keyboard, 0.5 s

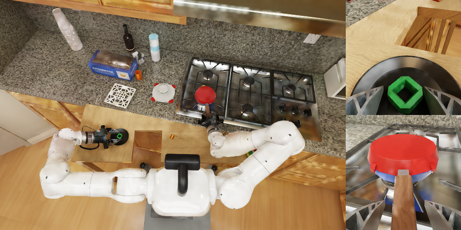R 207 1052 574, -4 41 91, 100 0 4, 46. L -342 1100 442, 80 55 25, 29 1 -96, 44. Camera 1102, -1 88 47, 100 1 0

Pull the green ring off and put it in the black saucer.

L> a14 r10 s5 z2
